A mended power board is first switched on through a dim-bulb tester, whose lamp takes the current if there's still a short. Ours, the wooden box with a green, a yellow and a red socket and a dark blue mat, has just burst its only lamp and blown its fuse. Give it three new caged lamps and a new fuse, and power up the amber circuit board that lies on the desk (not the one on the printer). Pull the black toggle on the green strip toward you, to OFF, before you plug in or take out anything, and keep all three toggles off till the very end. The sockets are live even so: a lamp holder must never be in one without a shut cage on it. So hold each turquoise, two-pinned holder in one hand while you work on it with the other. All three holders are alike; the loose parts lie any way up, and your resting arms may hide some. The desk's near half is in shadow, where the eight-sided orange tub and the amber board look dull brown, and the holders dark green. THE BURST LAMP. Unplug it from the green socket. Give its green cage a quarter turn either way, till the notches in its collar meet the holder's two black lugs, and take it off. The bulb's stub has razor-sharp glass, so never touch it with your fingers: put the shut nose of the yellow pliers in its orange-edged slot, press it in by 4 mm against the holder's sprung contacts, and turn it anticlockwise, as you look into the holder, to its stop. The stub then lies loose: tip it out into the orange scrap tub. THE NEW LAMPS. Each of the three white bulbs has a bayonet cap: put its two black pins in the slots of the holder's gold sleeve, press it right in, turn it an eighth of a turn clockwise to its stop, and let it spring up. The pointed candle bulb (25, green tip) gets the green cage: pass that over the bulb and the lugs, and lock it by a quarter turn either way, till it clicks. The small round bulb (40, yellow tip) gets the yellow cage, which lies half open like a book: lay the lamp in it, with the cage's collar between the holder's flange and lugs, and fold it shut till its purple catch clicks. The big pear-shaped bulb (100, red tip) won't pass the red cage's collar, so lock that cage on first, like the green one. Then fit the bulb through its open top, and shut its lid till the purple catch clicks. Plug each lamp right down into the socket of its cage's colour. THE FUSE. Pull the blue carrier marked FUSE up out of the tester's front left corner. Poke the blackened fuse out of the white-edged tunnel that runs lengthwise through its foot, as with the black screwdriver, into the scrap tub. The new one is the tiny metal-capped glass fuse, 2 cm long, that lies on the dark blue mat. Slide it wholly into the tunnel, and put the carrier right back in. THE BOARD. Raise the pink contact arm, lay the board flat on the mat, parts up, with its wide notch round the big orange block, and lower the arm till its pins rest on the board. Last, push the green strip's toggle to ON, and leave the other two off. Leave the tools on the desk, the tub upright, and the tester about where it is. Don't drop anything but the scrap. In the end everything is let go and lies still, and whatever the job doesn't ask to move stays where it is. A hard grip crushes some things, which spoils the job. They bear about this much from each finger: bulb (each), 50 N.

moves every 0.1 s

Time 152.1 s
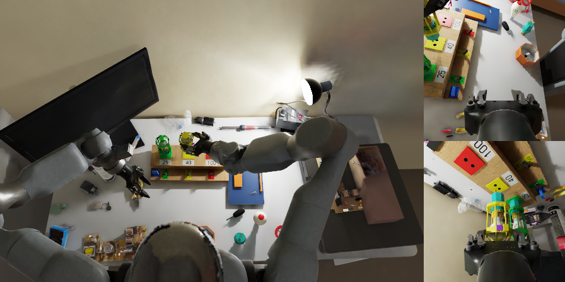C563 R479784393436557553436500423061e577668334 L447796342548585478508471405058e358699295

R502506498502496503490
R504511498501496503490
R505511498500497502490
R503506499e512513499
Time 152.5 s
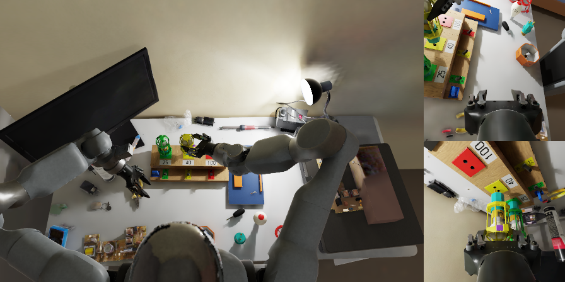C563 R480787392432553550440499420061e578672334 L447796342548585478508471405058e358699295

R502506500e512512499
R500505500
R499504499
R500504499
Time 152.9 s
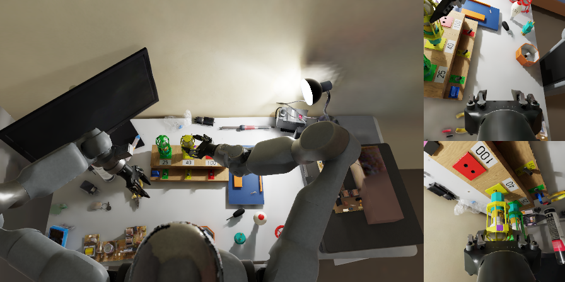C563 R480788392432553550440499420061e581675334 L447796342548585478508471405058e358699295

R501505499
R501504499e508509499
R501503499e508508498
hold
